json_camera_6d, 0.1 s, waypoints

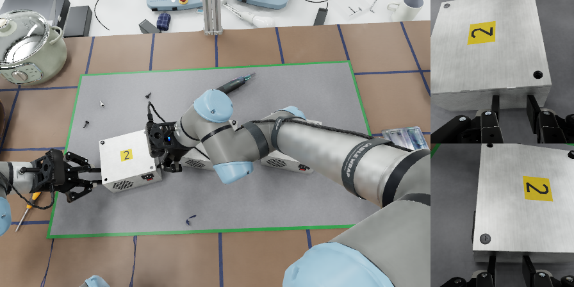R -160 47 805, -52 41 75, -26 -91 32, 32. L -332 94 792, 66 7 75, 26 92 -31, 32. Camera 815, -4 -41 -91
{"right": {"position": [-0.160, 0.047, 0.805], "rotation": [-0.813, 0.031, -0.582, -0.263, -0.911, 0.319], "gripper": 0.032}, "left": {"position": [-0.332, 0.094, 0.792], "rotation": [0.709, -0.396, -0.584, 0.255, 0.915, -0.311], "gripper": 0.032}}

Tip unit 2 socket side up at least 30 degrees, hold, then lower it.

{"right": {"position": [-0.161, 0.052, 0.804], "rotation": [-0.802, 0.049, -0.595, -0.271, -0.918, 0.289], "gripper": 0.032}, "left": {"position": [-0.329, 0.098, 0.795], "rotation": [0.710, -0.373, -0.597, 0.258, 0.927, -0.272], "gripper": 0.032}}
